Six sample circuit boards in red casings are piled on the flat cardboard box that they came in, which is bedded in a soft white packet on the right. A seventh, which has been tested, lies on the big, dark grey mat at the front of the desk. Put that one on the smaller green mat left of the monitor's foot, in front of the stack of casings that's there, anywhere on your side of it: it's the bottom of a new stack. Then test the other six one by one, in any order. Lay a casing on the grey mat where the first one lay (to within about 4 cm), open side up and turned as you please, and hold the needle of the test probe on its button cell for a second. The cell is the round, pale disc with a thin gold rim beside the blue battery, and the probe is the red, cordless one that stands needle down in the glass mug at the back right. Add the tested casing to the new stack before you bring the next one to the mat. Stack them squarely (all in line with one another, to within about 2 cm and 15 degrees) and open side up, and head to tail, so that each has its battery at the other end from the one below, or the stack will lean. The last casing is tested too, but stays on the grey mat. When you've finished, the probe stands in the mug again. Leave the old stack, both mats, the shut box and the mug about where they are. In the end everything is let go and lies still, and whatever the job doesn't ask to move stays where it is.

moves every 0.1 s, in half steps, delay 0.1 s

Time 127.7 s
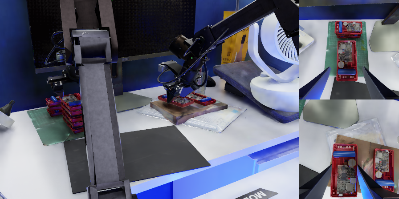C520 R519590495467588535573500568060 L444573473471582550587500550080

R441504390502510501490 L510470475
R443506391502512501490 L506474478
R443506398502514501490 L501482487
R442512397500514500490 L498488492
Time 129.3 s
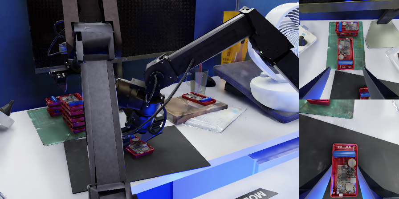C520 R488602441474588540583498556060 L447569470472582549587500549080

R502508504 L496492495
R502506504 L498492496
R502508504 L496492495
R502506501 L497494498
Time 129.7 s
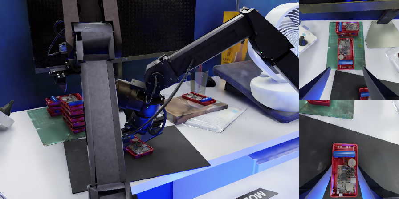C520 R488602441474587541583498556060 L446569470472582549587500550080

R502506501 L497494498
R502506501 L498494496
R503506502 L498494496
R503506502 L497494498
R502506501 L497494498
R502506501 L497494498
R502506501 L497494498
R503506502 L497494498
R502506501 L498494499
R502506501 L498494499
R502506501
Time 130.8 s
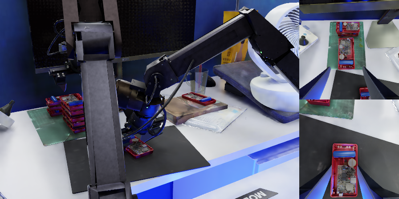C520 R488602441474587541583498556060 L446568469471582549587501550080

R502506501
R502506501
R502506501
R503506499501500498521
R501506498501500498521
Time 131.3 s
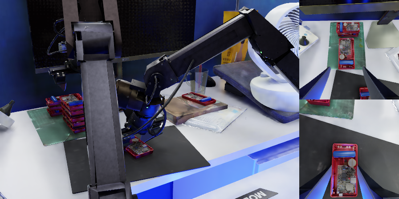C520 R488602441474587541583498556065 L446568469471582549587501550080

R502504501501500498514
R498504496
R499504497
R499504497
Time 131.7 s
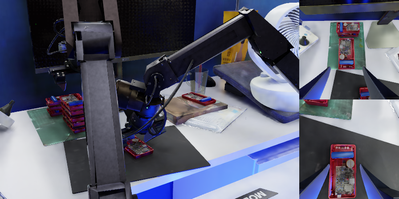C520 R489602442475587542583497556078 L446568469471582549587501550080

R498504496
R502482492
R504460489
R520438505500502500500
R531420522502506504500
R551430564507516504494
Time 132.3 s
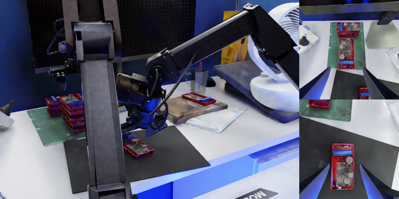C520 R491594441474587542583498556079 L446568469471582549587501550080

R569448597511522502494
R577456618515526502492
R572450615516524505495
R569448613516522505492
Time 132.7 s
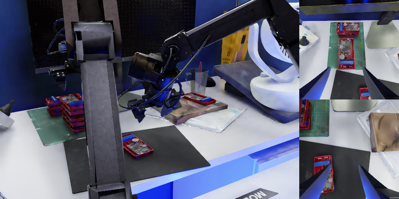C520 R504586462481584551591496541070 L446568469471582549587501550080

R568450611514522504494
R571452613514522504492
R571452613514522504494
R571452613516522505491
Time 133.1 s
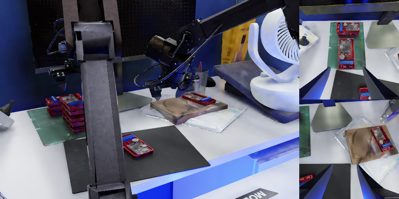C520 R517579483487580559596496527060 L446568469471582549587501550080

R571452610515524502493
R571452610515524502490
R571452610515522502493
R571450610514522504490
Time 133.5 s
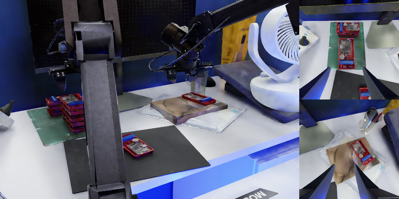C520 R530572504496575566599496511048 L446568469471582549587501550080

R571448613516522505493
R569452609515522502490
R566460605513522501493
R551480587510516499494
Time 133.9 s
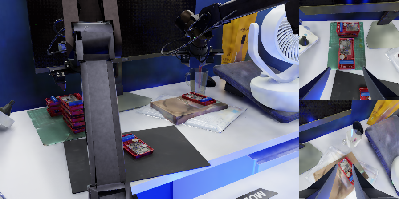C520 R544564526504569572600499495035 L446568469471582549587501550080

R538498570507510500500
R518514549504504500500
R507518536
R499514525
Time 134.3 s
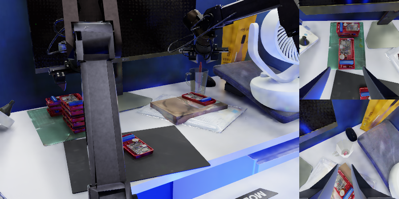C520 R550567537509568573599498489033 L446568469471582549587501550080

R497512521
R497504512
R497496505
R496492502
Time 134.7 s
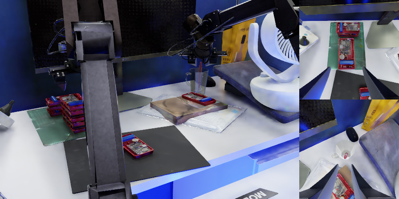C520 R549570539508568573600499490033 L446568469471582549587501550080

R499492502
R499492502
R499494502
R497494501
R497494501
R497494501
R497492501
R499492502
R500494500
R500496500
R500496500
R498496499
R498496499
R500496500
R500496500
R500496500
hold
R498496499
R502508513
R505520528503500499500
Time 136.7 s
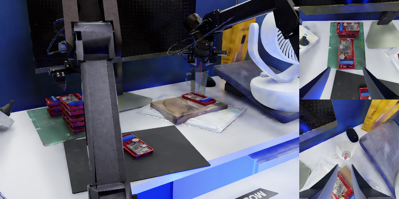C520 R549569540507567574600499491033 L446568469471582549587501550080

R505528535
R504526533
R499516525
R498510520
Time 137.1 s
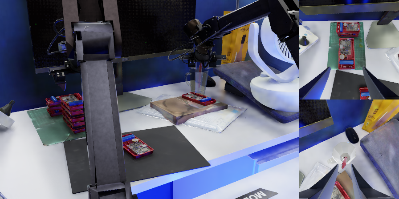C520 R550575545508567574600498490033 L446568469471582549587501550080

R497506512
R499502506
R499498502502500501467
R499496502502500501467
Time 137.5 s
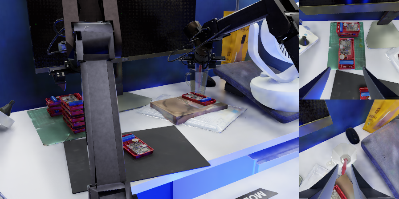C520 R550576547508567574600499491019 L446568469471582549587501550080

R499498502502500501481
R500498500500500500492
R500498500500500500492
R500498500500500500492
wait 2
R499478497
R499456497
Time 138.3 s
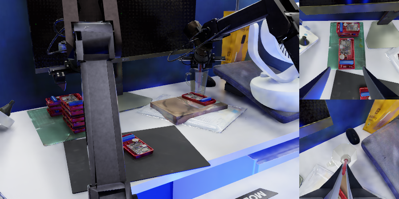C520 R550575547508567574600499491009 L446568469471582549587501550080

R499424495
R499402490
R501390487
R502390485
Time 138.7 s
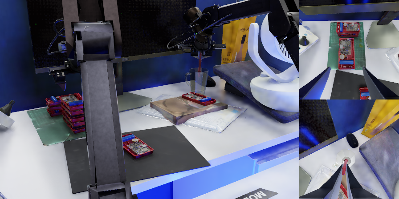C520 R549559547507566575600500491009 L446568469471582549587501550080

R488414456497496498492
R474442432493490496492
R455482402490480494492
R443490386493476496492
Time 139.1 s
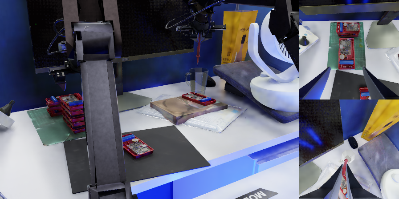C520 R544547536504568573600497497009 L446568469471582549587501550080

R436504382494474499492
R433514388496474500492
R436518391495476501492
R437516390495476501492
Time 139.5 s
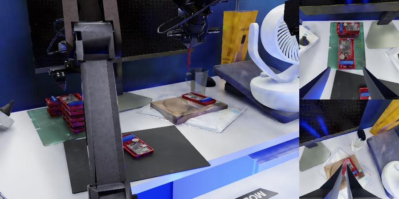C520 R532549514493572569599495516009 L446568469471582549587501550080

R435516389495476501492
R436516387493476500492
R436518387493476500492
R439520386491476499492
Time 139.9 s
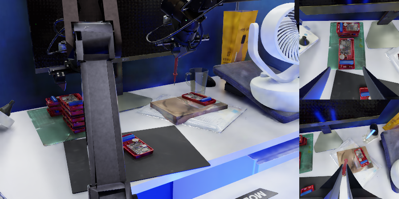C520 R519553492481575564594496533009 L446568469471582549587501550080

R440520387492476498492
R441520385492476498492
R441526385492476498492
R439530386490476497492
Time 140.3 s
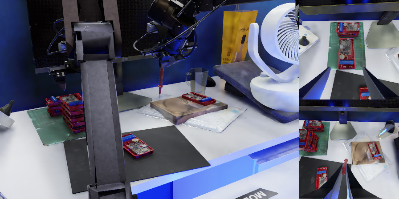C520 R507557470472578556587497549009 L446568469471582549587501550080

R439526389492476498492
R443524391492476498492
R452522410493480496492
R463522428495484497492
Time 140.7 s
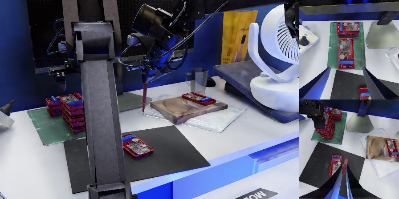C520 R495561449464581547578498563009 L446568469471582549587501550080

R479524456497492498492
R489528475498496499492
R494526490
R496526495
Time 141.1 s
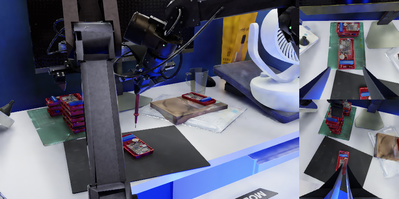C520 R492566443463582544575498566009 L446568469471582549587501550080

R498516496
R498508496
R499504497
hold
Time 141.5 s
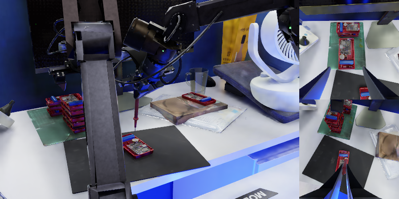C520 R492567443463582544575499566009 L446568469471582549587501550080

hold
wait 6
R500510500
R501522498
R502526497
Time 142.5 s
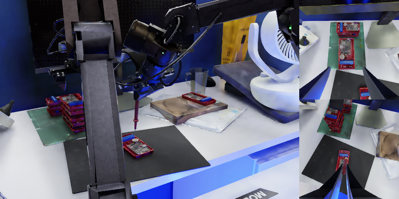C520 R492570443463582544575498566009 L446568469471582549587501550080

R499524497
R498520499
R498520499
R498518499
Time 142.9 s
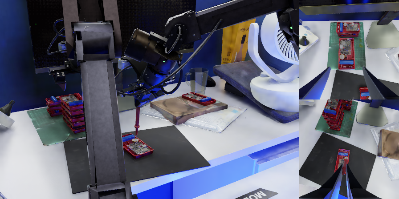C520 R493573442463581545575497566009 L446568469471582549587501550080

R497516498
R496516500
R496516500
R496516500
R496516500
R497516498
R497516498
R496516500
R496516500
R497516498
R497516498
R496516500
R496516500
R497516498
R497516498
R497516498
R497516498
R497516498494500499492
R497516498494500499492
R497516498
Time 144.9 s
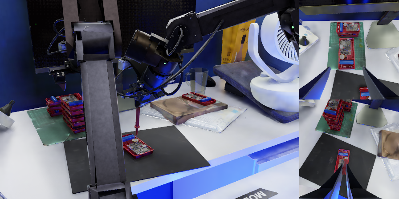C520 R493573442463581546575497566009 L446568469471582549587501550080

R497494501
R497474501
R509456517497504501492
R523444536502508501492
